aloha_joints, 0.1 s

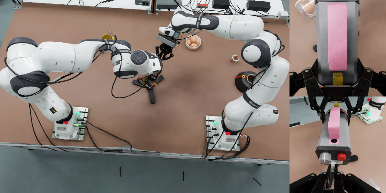R joints -2 31 45 -103 20 108 -120, 355 -58 213, -62 35 -71, 48 88 1, 11. L joints -43 -2 -25 -132 13 141 -48, 229 14 234, 23 -13 -96, -51 -86 0, 75. Camera -302 10 1276, 36 1 -93, 6 -100 1
[-0.751, -0.040, -0.439, -2.306, 0.221, 2.465, -0.844, 0.85, -0.027, 0.542, 0.777, -1.797, 0.357, 1.891, -2.086, 0.13]

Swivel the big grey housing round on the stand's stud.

[-0.751, -0.008, -0.439, -2.327, 0.213, 2.468, -0.848, 0.39, -0.023, 0.541, 0.782, -1.803, 0.360, 1.890, -2.081, 0.00]
